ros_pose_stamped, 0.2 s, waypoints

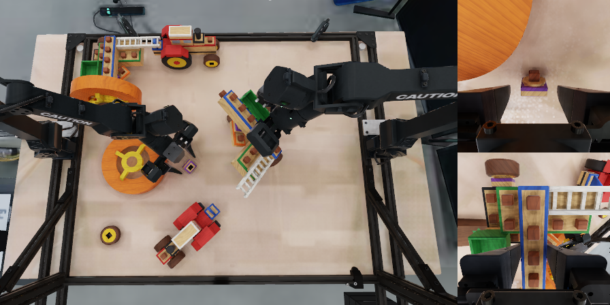R 1 -94 190, -11 53 -84, -71 55 44, 31. L -47 104 31, -38 -50 -78, 79 -62 0, 56. Camera -172 -22 805, 20 0 -98, -1 -100 0
right_pose: {position: {x: 0.0008, y: -0.0935, z: 0.1902}, orientation: {x: -0.385, y: 0.879, z: 0.274, w: 0.060}}
right_gripper: {position: 0.0314}
left_pose: {position: {x: -0.0474, y: 0.1040, z: 0.0311}, orientation: {x: 0.848, y: 0.413, z: -0.298, w: 0.147}}
left_gripper: {position: 0.0560}

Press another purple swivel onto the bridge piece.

right_pose: {position: {x: 0.0009, y: -0.0937, z: 0.1899}, orientation: {x: -0.385, y: 0.879, z: 0.273, w: 0.059}}
right_gripper: {position: 0.0000}
left_pose: {position: {x: -0.0495, y: 0.1014, z: 0.0280}, orientation: {x: 0.848, y: 0.414, z: -0.298, w: 0.146}}
left_gripper: {position: 0.0553}
